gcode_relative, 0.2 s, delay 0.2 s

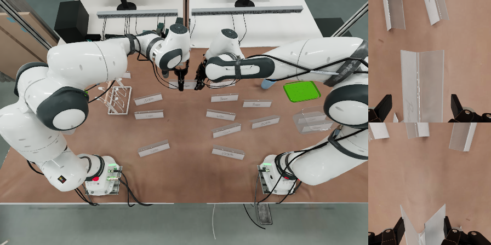R 469 -46 202, 0 30 -95, -100 2 1, 61. L 469 42 207, 0 1 -100, 100 -1 0, 89. Camera -53 22 936, 35 1 -94, -1 -100 -1

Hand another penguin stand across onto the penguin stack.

T1 G91 G1 X-0.4 Y0.0 Z-0.1 A0.0 B0.0 C0.0 S21.3
T2 G91 G1 X0.0 Y0.0 Z0.0 A0.0 B0.0 C0.0 S88.5
